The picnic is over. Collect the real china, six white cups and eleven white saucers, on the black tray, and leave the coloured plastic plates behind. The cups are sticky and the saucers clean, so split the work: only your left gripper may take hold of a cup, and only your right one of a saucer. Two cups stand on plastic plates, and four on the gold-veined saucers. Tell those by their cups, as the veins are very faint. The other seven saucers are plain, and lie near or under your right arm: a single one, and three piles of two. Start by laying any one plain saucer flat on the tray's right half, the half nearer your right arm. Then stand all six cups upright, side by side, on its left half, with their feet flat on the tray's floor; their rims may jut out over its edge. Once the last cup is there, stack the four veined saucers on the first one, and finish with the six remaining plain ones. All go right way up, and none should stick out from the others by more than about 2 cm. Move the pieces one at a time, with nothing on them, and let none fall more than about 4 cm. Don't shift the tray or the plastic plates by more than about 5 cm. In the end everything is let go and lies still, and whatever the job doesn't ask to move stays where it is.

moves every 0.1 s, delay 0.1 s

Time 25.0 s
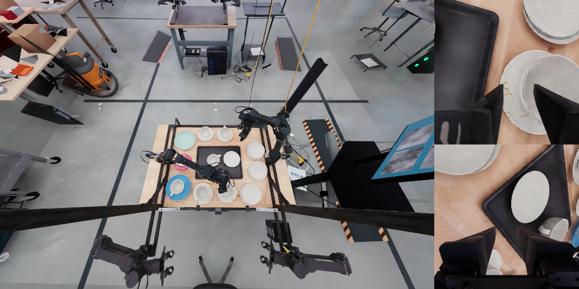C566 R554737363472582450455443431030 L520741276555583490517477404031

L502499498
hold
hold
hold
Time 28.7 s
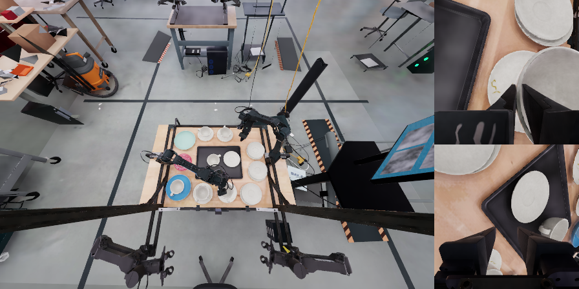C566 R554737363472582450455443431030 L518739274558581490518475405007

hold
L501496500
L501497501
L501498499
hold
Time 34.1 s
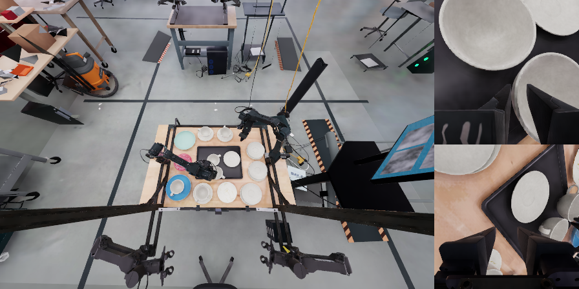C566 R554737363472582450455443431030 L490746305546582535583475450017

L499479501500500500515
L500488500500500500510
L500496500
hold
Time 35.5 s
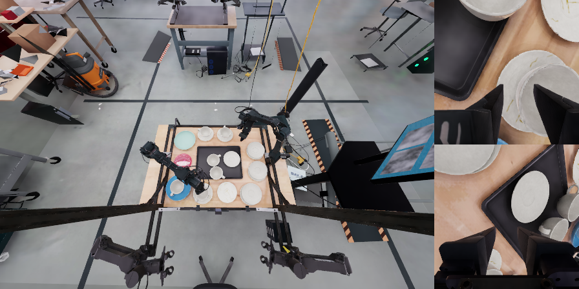C566 R554737363472582450455443431030 L470742273535593491538477410031

L497500498
hold
hold
hold
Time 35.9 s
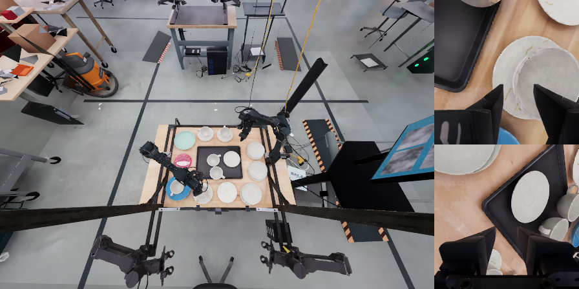C566 R554737363472582450455443431030 L469742273534593490537477410031

hold
L502505498499500498500
L502511497
L502514497499499498500
L501510498
L500511498
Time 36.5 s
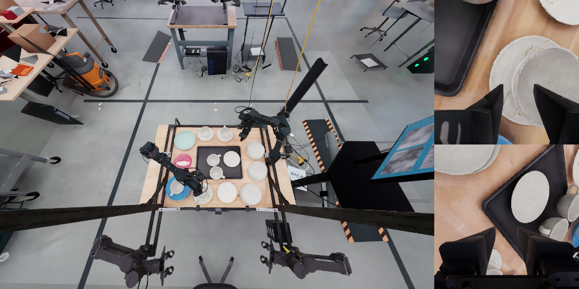C566 R554737363472582450455443431030 L470746272537592489537475411031

L501512498
L501514498
L501513497
L501511497500499500493
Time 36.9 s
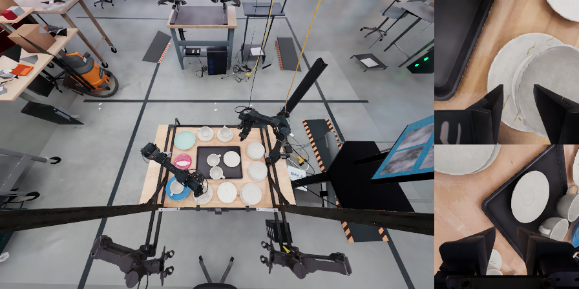C566 R554737363472582450455443431030 L470750271537592489537475411031

L501509498500499500493
L500506499500500500489
L500503500500500500493
L500501501500500500478
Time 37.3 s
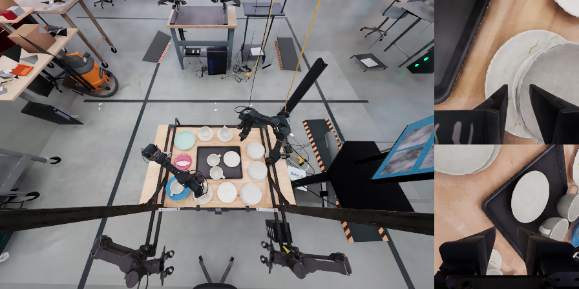C566 R554737363472582450455443431030 L471753270537592490538475411019

L500501501500500500481
L500501500501500500492
L500501500500500500494
L500500500500500500494
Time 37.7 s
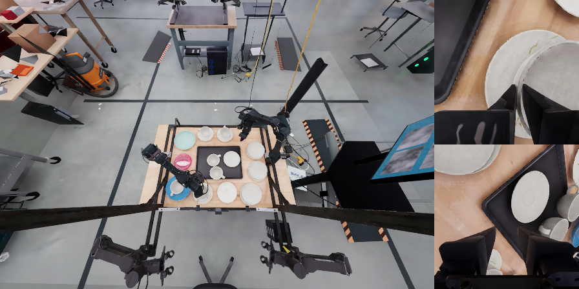C566 R554737363472582450455443431030 L471753270537592490538475411007

L499501500500501500494
L500496500
L500492500
L500478500
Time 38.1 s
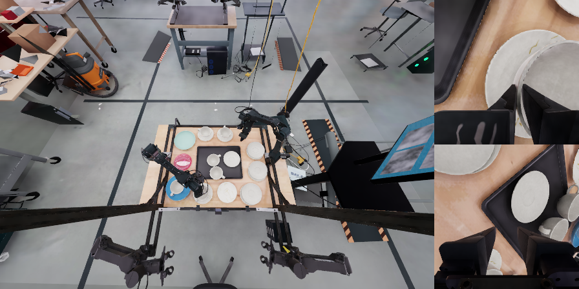C566 R554737363472582450455443431030 L470752270536593490538475411007

L501465500
L502458499
L500460499
L500476499
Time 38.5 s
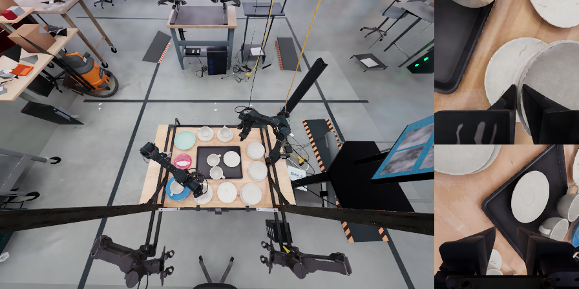C566 R554737363472582450455443431030 L471738270537593490538475411007

L501491500
hold
L501498499
L500498499
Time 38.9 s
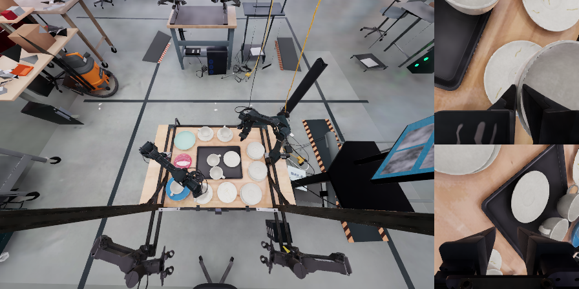C566 R554737363472582450455443431030 L471736270537592490538475411007

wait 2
L502500509
L505500532501500501494
L506502560502500502494
L501504576
L494506576500501501494
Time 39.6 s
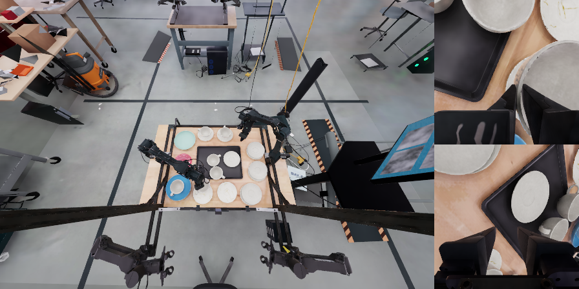C566 R554737363472582450455443431030 L472736291535593491539477411007

L489506562
L491503539
L495501515
L499500502
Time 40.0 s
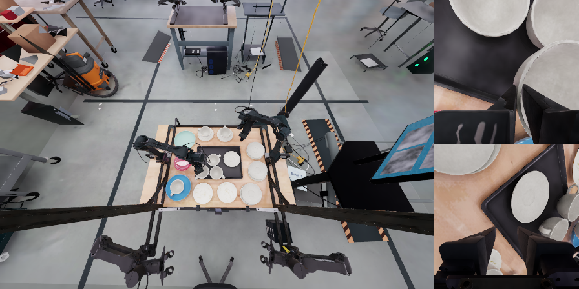C566 R554737363472582450455443431030 L469737308535593490538476411007

hold
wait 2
L499506499497500503494
L500510499495500504494
L501512499496500503494
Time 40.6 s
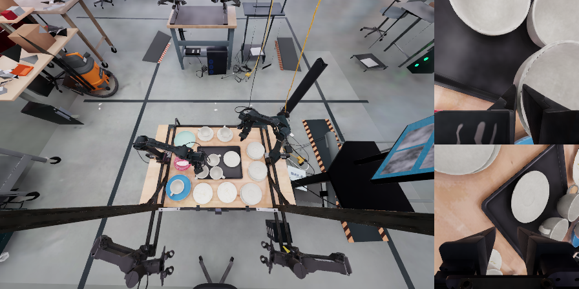C566 R554737363472582450455443431030 L469739308532594486539474412007

L500512499
L500511500
L500511500
L500511500
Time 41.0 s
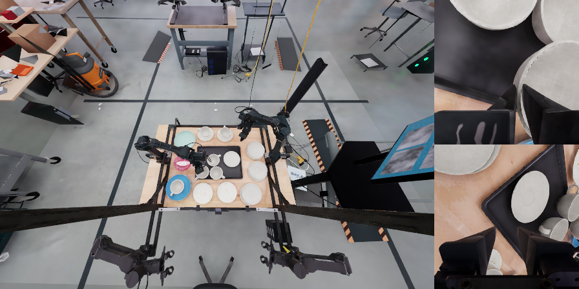C566 R554737363472582450455443431030 L469744307531594485539473412007

L500511500
L500511500
L500511500
L500511500
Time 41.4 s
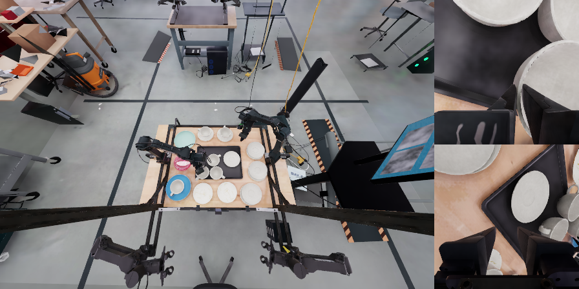C566 R554737363472582450455443431030 L469748308531594485539473412007

L500511500
L500510500
L500509500
L500507500
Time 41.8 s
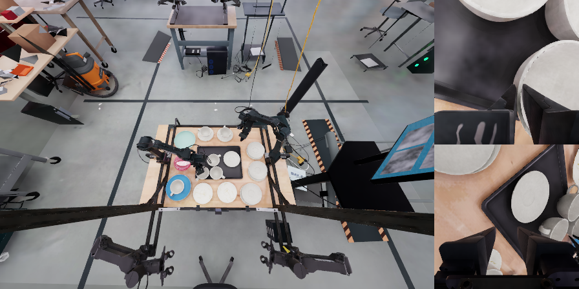C566 R554737363472582450455443431030 L469752308531594485539473412007

L500506500
L499504500
L500502500
L500502500500500500514
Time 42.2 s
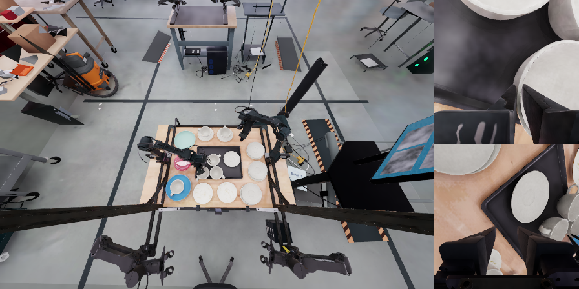C566 R554737363472582450455443431030 L469753308532594485539473412007

L500501500500500500510
L499501500500500500508
hold
hold
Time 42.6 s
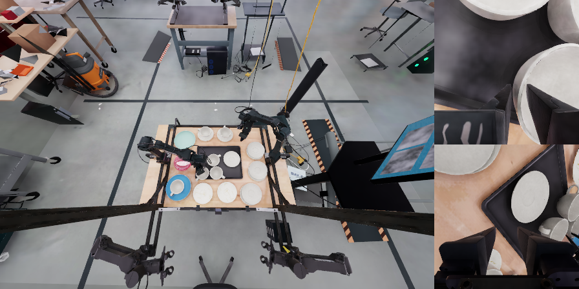C566 R554737363472582450455443431030 L469753307532594485539473412016

hold
L499494502
L499487503
L499480505
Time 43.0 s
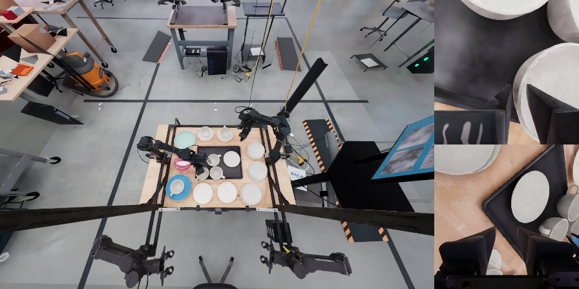C566 R554737363472582450455443431030 L469751308532594485539472412016

L498475505
L498476504500500500516
L499479501500500500516
L500488500500500500510
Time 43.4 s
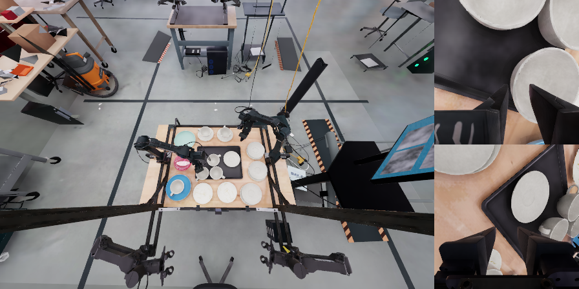C566 R554737363472582450455443431030 L468742309532594485539472412031

L500495500
hold
hold
L493501491500505502500
L473502470500516505500
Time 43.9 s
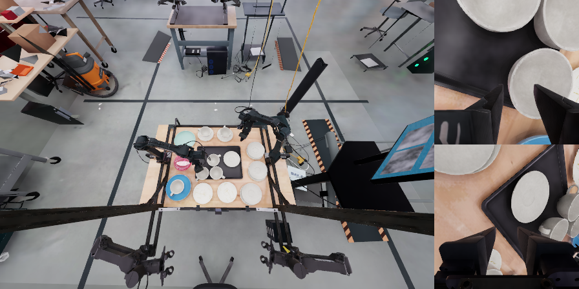C566 R554737363472582450455443431030 L468741308531594484538473412032

L446503449500530510500
L424504442500539513500
L416502452500541513500
L425501468501535511500
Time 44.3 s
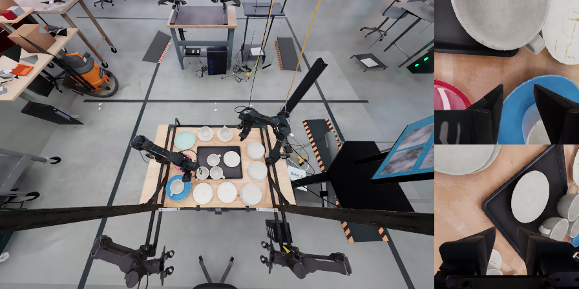C566 R554737363472582450455443431030 L441742288506597475496475403032

L450500484501523507500
L479500494500510503500
L496500500
hold
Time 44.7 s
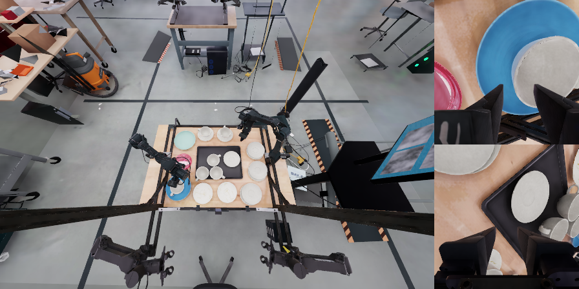C566 R554737363472582450455443431030 L429741284495597475478474406032

hold
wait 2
L500506498500499499500
L498512497
L499514495500499498500
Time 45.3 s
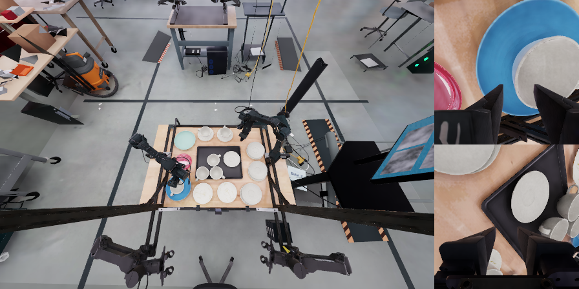C566 R554737363472582450455443431030 L428744283496597475478474406032

L499509496
L500509497
L500511497
L500512496
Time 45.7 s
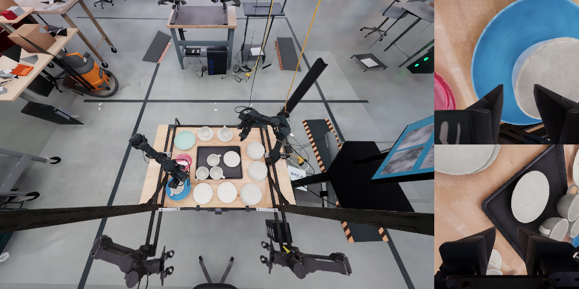C566 R554737363472582450455443431030 L428748282497597475478475406032

L500512496
L499510498500500500492
L499508498500500500492
L500505499500500500489
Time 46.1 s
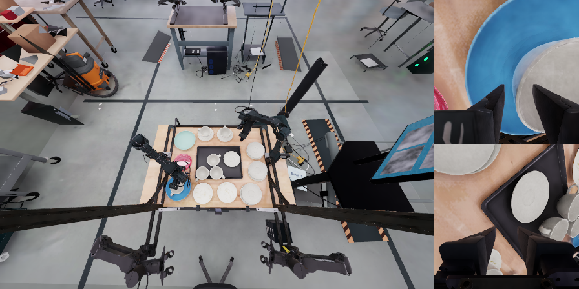C566 R554737363472582450455443431030 L428752281497597475478475406025

L500503499500500500493
L500501500500500500478
L500500500500500500481
L500500500500500500493
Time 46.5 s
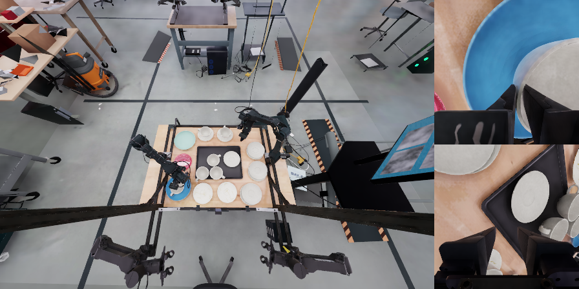C566 R554737363472582450455443431030 L428753281497597475478475406005

hold
hold
hold
L500496500
L500492500
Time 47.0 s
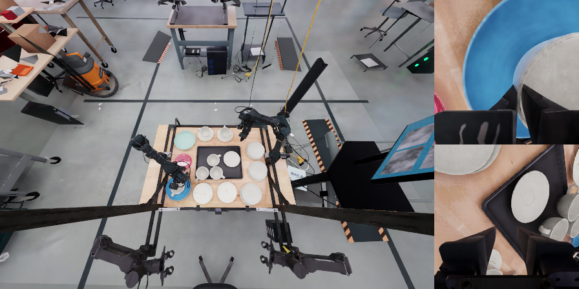C566 R554737363472582450455443431030 L428753281497597475478475406005

L500478499
L500467499
L501460498
L500461500
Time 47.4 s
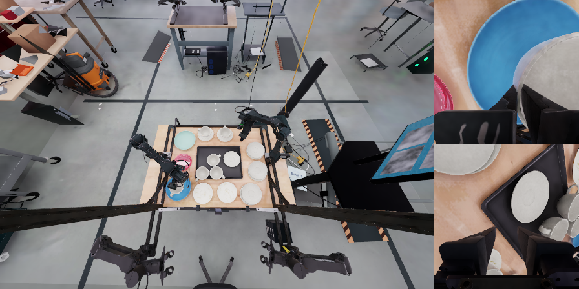C566 R554737363472582450455443431030 L428741281497597476478476405004

L500476499
L499492500
L500500500
hold
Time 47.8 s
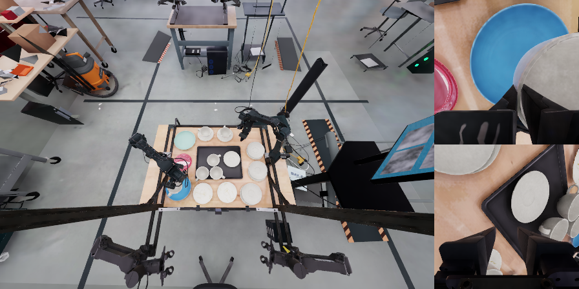C566 R554737363472582450455443431030 L428736281497597476478476406004

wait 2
L503499501
L511497504
L523495510501500500497
L533494517502500500496
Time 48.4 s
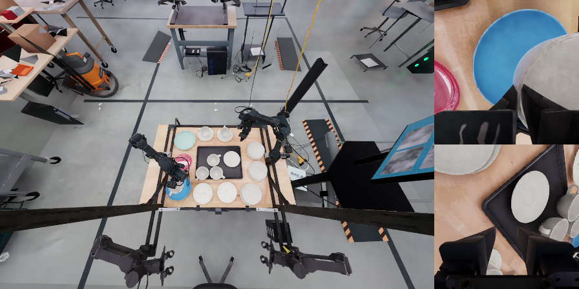C566 R554737363472582450455443431030 L433735283497597476479475405004

L541493525
L546494533502501500497
L547495542
L546496550
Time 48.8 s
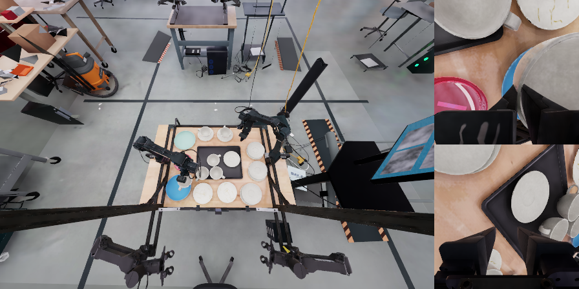C566 R554737363472582450455443431030 L450732295497597477478477405004

L542498557500500501497
L536500560499501502496
L530501561
L521502557499501501496
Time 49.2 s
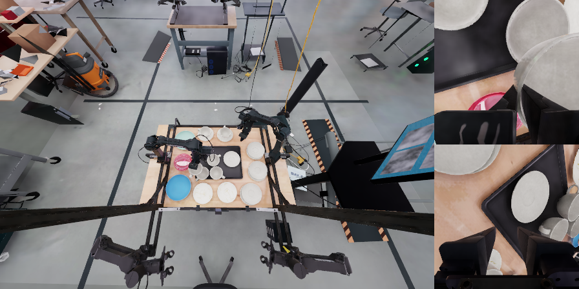C566 R554737363472582450455443431030 L466732319496597476478475406004

L514502550498500500497
L508503538
L504502523
L501501509
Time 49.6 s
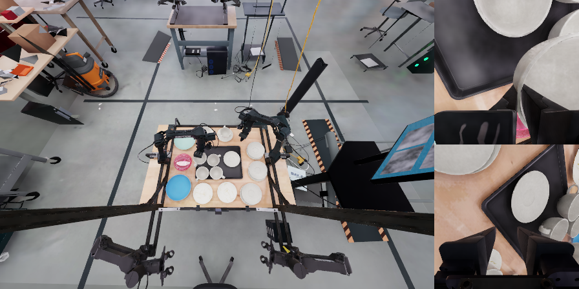C566 R554737363472582450455443431030 L470733335496596474478474406005

hold
hold
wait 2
L498505500500500499496
L496510500501500497497
